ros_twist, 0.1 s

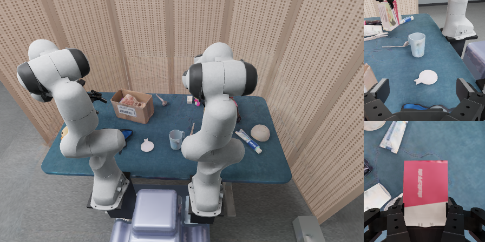R 398 -284 201, -20 -28 -94, -84 55 1, 42. L 311 338 262, -17 -88 -45, -98 19 0, 85. Camera -537 -157 1066, 69 4 -72, 6 -100 0

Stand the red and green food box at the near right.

right_twist: {linear: {x: -0.220, y: -0.104, z: -0.002}, angular: {x: 0.00, y: 0.03, z: -1.48}}
right_gripper: {position: 0.002}
left_twist: {linear: {x: 0.000, y: 0.000, z: 0.000}, angular: {x: 0.00, y: 0.00, z: 0.00}}
left_gripper: {position: 0.085}
